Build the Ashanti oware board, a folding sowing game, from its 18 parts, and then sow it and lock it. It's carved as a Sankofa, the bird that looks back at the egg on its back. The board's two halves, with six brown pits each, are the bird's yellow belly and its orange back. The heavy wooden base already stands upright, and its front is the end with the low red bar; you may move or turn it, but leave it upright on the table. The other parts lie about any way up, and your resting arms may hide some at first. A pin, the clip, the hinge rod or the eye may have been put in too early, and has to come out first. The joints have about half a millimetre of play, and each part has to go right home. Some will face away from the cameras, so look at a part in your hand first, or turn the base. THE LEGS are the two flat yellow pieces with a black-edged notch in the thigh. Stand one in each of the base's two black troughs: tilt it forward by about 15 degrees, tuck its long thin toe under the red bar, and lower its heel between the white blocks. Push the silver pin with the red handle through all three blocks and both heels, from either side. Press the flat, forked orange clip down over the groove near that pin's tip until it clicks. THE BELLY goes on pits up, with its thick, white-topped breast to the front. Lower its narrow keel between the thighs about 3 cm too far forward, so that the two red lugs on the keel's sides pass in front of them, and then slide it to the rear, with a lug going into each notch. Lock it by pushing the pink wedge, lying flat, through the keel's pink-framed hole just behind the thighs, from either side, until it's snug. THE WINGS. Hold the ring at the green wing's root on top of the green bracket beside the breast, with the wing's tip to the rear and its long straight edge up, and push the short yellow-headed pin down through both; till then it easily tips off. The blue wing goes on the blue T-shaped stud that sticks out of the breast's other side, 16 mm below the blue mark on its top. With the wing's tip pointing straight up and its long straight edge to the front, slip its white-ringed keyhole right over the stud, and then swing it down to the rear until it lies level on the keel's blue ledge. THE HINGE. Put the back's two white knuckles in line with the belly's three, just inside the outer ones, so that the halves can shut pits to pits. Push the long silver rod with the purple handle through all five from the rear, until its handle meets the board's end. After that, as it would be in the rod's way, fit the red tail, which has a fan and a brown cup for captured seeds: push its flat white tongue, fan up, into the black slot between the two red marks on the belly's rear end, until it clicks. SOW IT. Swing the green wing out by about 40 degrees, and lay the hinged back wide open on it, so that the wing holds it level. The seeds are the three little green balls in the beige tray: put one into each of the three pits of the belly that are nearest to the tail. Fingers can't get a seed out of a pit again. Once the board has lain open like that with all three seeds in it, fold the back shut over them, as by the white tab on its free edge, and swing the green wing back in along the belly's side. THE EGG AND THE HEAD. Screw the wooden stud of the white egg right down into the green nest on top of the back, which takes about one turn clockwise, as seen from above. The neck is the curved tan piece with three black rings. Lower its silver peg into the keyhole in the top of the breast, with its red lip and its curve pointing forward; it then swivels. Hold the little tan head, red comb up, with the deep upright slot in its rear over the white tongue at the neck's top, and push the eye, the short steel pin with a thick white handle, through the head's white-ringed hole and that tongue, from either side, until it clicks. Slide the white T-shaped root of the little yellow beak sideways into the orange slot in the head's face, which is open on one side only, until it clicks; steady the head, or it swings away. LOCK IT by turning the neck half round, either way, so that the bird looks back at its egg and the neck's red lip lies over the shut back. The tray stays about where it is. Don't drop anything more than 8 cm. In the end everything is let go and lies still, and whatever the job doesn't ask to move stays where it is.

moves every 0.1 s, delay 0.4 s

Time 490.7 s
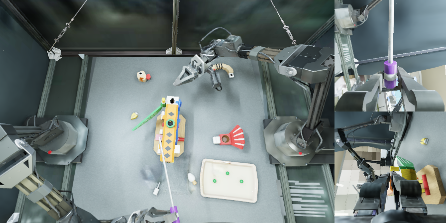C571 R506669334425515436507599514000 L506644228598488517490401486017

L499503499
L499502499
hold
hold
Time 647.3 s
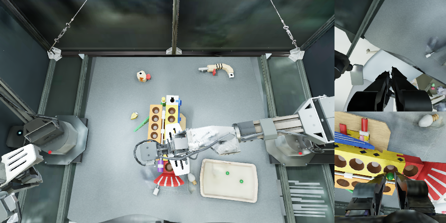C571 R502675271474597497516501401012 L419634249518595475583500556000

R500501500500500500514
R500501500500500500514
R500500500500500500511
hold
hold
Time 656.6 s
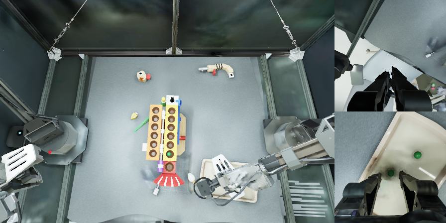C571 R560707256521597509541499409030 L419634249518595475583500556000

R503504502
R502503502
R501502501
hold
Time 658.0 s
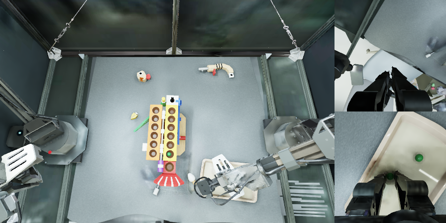C571 R561709256523597510541499409012 L419634249518595475583500556000

R498490500
R498486500
R498482499
R497481499
R496481499
R497487499
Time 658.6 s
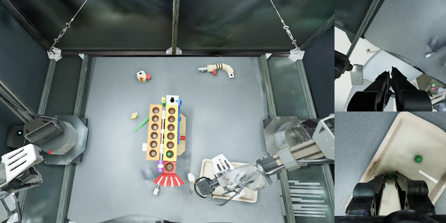C571 R561707257525596511541499409012 L419634249518595475583500556000

R497491499
R497495499
R496495498
R496495498
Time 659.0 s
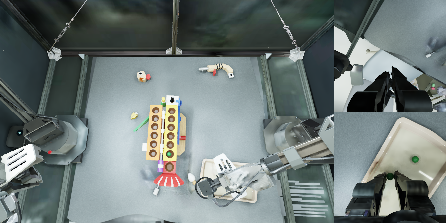C571 R561703256525596511541499409012 L419634249518595475583500556000

R496496499
R498497499
R499498500
R499499500
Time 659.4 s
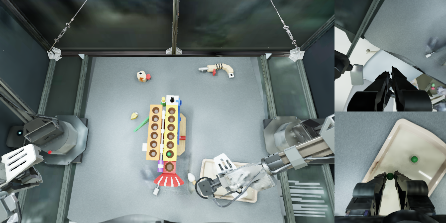C571 R561702256524596510541499409012 L419634249518595475583500556000

hold
hold
hold
hold
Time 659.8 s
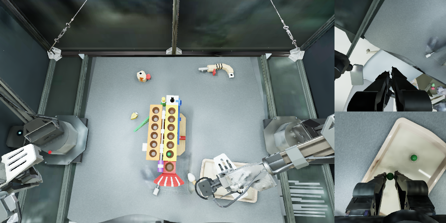C571 R561701256523597510541499409012 L419634249518595475583500556000

R497494500
R495488500500500501490
R487480500499502503490
R480475500498504504490
R468471503497507506490
R460469504497508508490
R453467508497510510490
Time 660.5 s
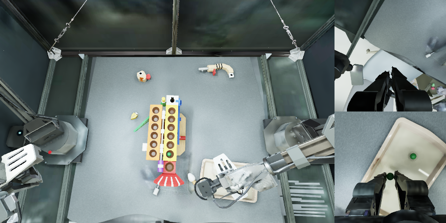C571 R559698256522597510541500409012 L419634249518595475583500556000

R449466509496510511490
R454472512497510510490
R459478513497510509490
R463482513498509508490
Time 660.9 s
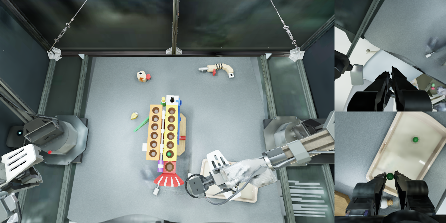C571 R544685257512599504533500406012 L419634249518595475583500556000

R464483514498509508490
R464483516498509508490
R465484517498509508490
R465485519498509509490
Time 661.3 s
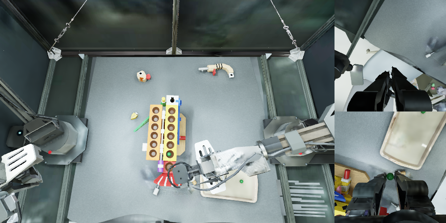C571 R531677261501600500524500403012 L419634249518595475583500556000

R465486521498509509490
R470489518499508508490
R470491520499508508490
R470492521498508508490
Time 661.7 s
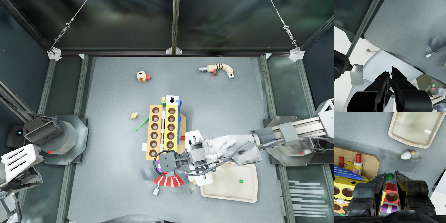C571 R518670268490599498514499401012 L419634249518595475583500556000

R477495516499507506490
R481502515499506505490
R482506513499505506490
R486506510499504504490
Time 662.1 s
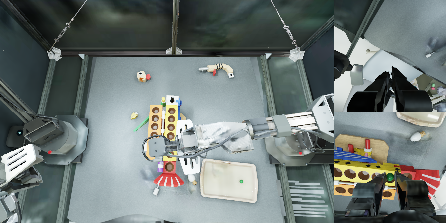C571 R508667275481598498506499400012 L419634249518595475583500556000

R491510507499503502490
R495513504
R497512501
R500514500
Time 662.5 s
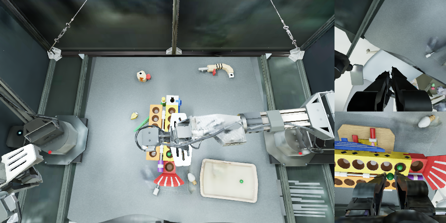C571 R504667278476597498502499400012 L419634249518595475583500556000

R501514500
R501515500
R501512501
R501512500
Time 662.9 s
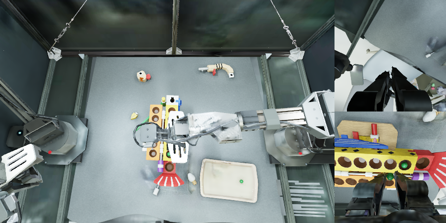C571 R502670280474597498501498400012 L419634249518595475583500556000

R501513500
R501513500
R501510501
R501508500
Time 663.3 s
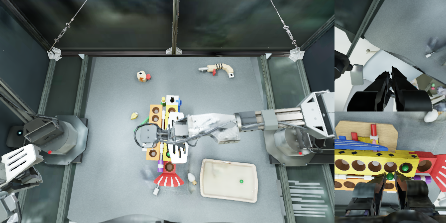C571 R502672280474597498501498400012 L419634249518595475583500556000

R501507500
R502506500
R502506500
R501506501
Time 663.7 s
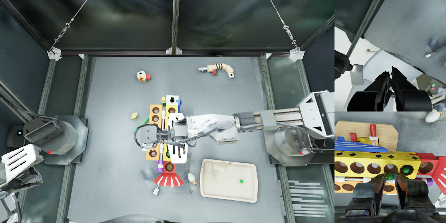C571 R502674280474597498501498400012 L419634249518595475583500556000

R501504500
R500502500
hold
hold
hold
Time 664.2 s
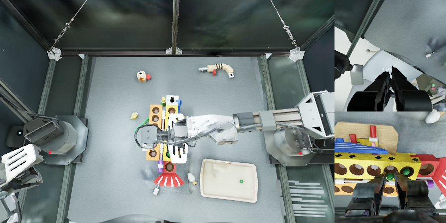C571 R502675280475597498501498400012 L419634249518595475583500556000

hold
R500500501501500501514
R500500500500500501514
R500499500500500500511
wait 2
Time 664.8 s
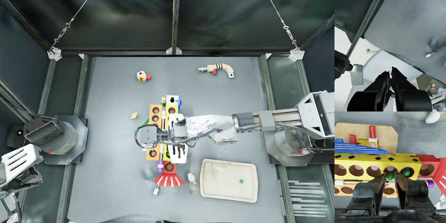C571 R502676280475597498500498400014 L419634249518595475583500556000

R499498501
hold
R500493500
R499488500
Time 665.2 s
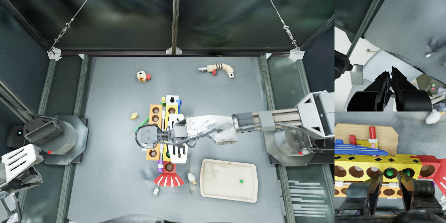C571 R503676280475597498500498400024 L419634249518595475583500556000

R499482500
R499477500
R499481500
R499487501
R498490500
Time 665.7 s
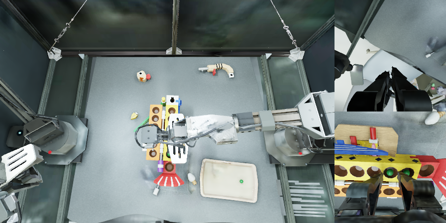C571 R503674280476597498500498400024 L419634249518595475583500556000

R499491500
R498492500
R499492500
R498493500
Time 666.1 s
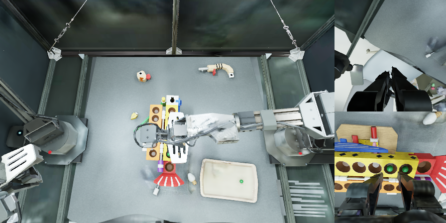C571 R503672280477597498500498400024 L419634249518595475583500556000

R499495500
hold
hold
hold
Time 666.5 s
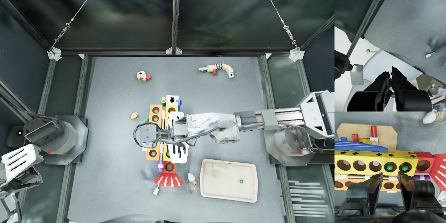C571 R503670280476597498500498400024 L419634249518595475583500556000

hold
R502494498500500500507
R505490496500500500507
R511488489500498499500
R517489481500497498500
R524495472500495497500
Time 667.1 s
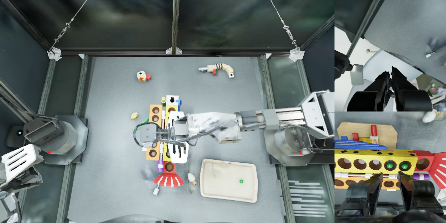C571 R503669280475597498500498400027 L419634249518595475583500556000

R531502467500493496500
R526506474500495496500
R527510476500495495500
R531513476501495495500
